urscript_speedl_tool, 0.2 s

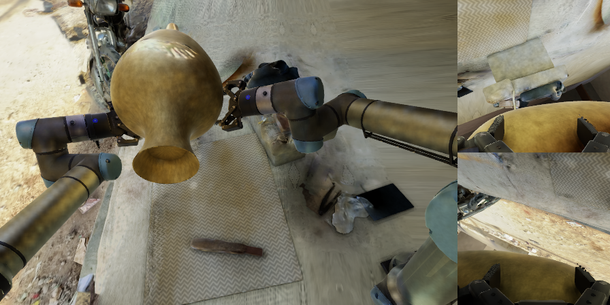R -119 521 561, -86 38 35, -15 46 -88, 88. L -335 522 542, 82 38 44, -28 -40 87, 87. Camera 925, -11 80 59, 99 14 0

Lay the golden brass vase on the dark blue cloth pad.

speedl(in_tool([0.017, -0.030, -0.016, -0.01, -0.02, -0.02]), a=5) # right
rq_move(0) # right
speedl(in_tool([-0.018, 0.012, 0.029, -0.03, 0.02, 0.00]), a=5) # left
rq_move(2) # left
